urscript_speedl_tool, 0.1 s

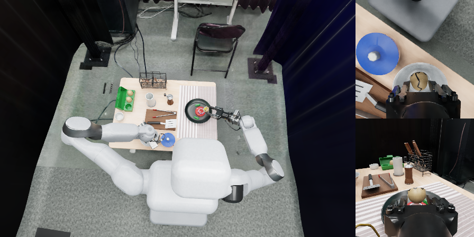R 221 1248 541, -85 30 44, 46 0 89, 43. L -182 1295 330, -5 99 13, -84 3 -54, 42. Camera 1351, 1 94 35, 100 -1 0

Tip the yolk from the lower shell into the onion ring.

speedl(in_tool([0.000, 0.000, 0.000, 0.00, 0.00, 0.00]), a=5) # right
rq_move(148) # right
speedl(in_tool([0.008, 0.002, 0.028, 0.00, 0.00, 0.00]), a=5) # left
rq_move(150) # left
